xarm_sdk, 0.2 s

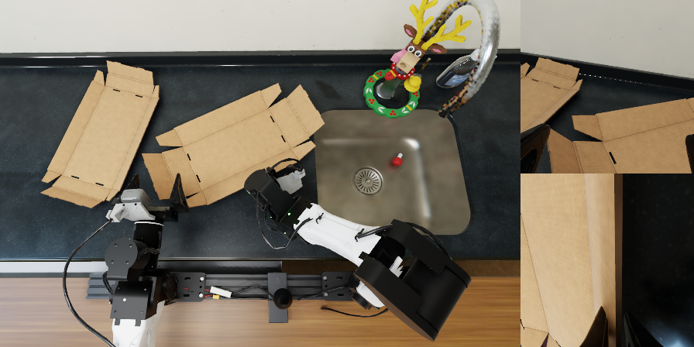R 289 10 33, 63 29 -72, -65 -31 -70, 13. L 243 241 168, 100 -4 -8, -3 -100 7, 96. Camera 90 1 780, 26 1 -96, 0 -100 -1
right.set_servo_cartesian([289.1, 9.6, 32.6, -135.9, -0.7, -64.8])
right.set_gripper_position(111)
left.set_servo_cartesian([242.6, 241.0, 167.9, 138.4, -83.9, 39.7])
left.set_gripper_position(850)

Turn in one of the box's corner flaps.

right.set_servo_cartesian([286.3, 6.0, 33.8, -135.3, -0.4, -65.3])
right.set_gripper_position(0)
left.set_servo_cartesian([242.6, 241.0, 168.0, 138.4, -83.9, 39.7])
